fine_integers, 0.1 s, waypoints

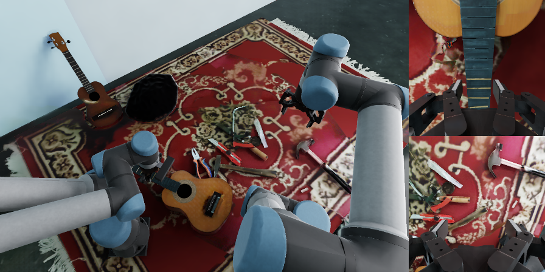R 324 -310 317, -4 -1 -100, -65 -76 3, 85. L 224 232 98, 7 14 -99, -89 45 0, 46. Camera -144 8 968, 53 0 -85, -2 -100 -2
32414,-31022,31726,29262,-10848,-505,8496,22378,23187,9786,-15785,25581,1318,4558

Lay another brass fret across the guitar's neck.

32411,-31022,31721,29262,-10848,-507,8499,27736,19774,11907,-15811,25545,1250,4445
